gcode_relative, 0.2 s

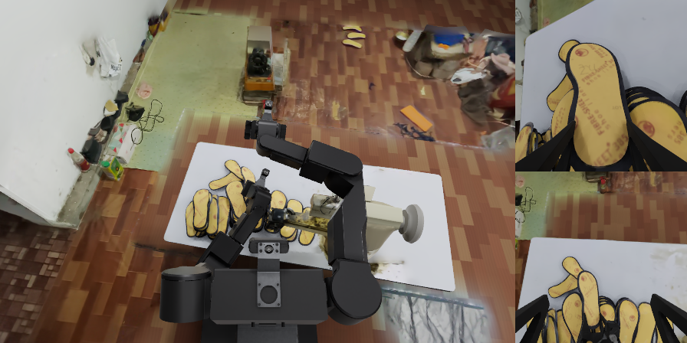R 594 -4 377, 55 0 -84, -9 -99 -6, 99. L 492 45 118, 61 22 -76, -21 -88 -42, 49. Camera -120 41 1312, 50 -2 -86, 0 -100 2

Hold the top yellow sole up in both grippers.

T2 G91 G1 X1.5 Y1.0 Z18.5 A-3.7 B-6.8 C-1.3 S38.8
